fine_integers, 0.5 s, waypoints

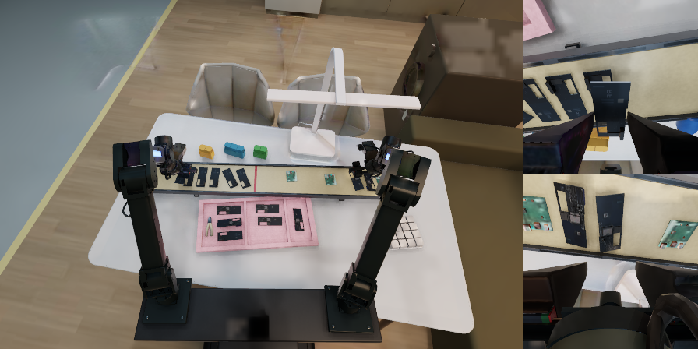R 492 -399 136, 42 7 -91, -17 99 0, 51. L 474 330 105, 35 -6 -93, 15 99 -1, 36. Camera -151 -13 1073, 55 2 -84, 4 -100 0
49151,-39870,13604,-2323,26974,488,5150,47418,33002,10524,2119,27699,-488,3639

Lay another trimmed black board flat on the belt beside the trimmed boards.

49134,-39876,13597,-2322,26979,493,5224,49183,36645,5947,-34,27958,-5,2148
